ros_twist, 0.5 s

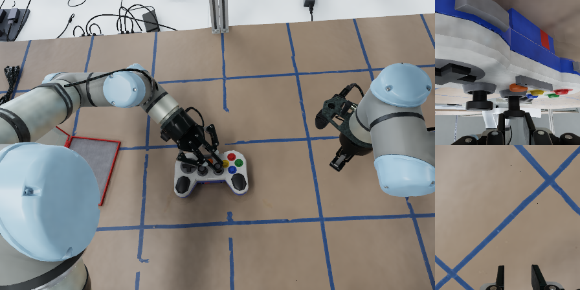R 435 -282 122, 0 0 -100, 71 -70 0, 30. L 455 25 85, -63 -64 -44, 71 -70 1, 22. Camera 171 -12 823, 42 4 -91, -3 -100 -6

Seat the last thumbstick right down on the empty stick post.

right_twist: {linear: {x: 0.000, y: 0.000, z: 0.000}, angular: {x: 0.00, y: 0.00, z: 0.00}}
right_gripper: {position: 0.030}
left_twist: {linear: {x: 0.000, y: 0.000, z: -0.007}, angular: {x: 0.00, y: 0.00, z: 0.00}}
left_gripper: {position: 0.000}
